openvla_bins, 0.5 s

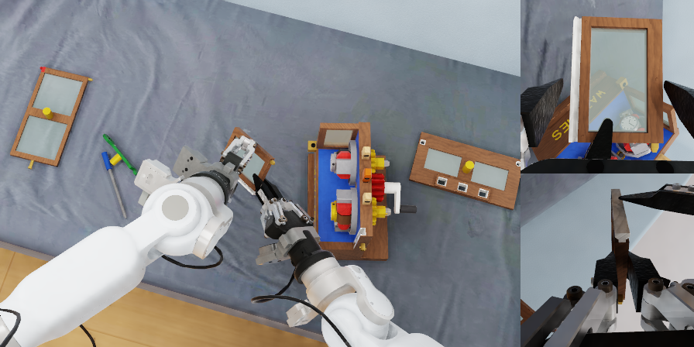R -2 9 1280, -48 -75 46, -69 -2 -73, 10. L -26 -17 1294, 30 -26 92, 41 -84 -37, 82. Camera 1417, 0 -32 -95

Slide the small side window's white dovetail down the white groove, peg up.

128 128 128 128 128 128 0 122 133 109 128 128 128 215
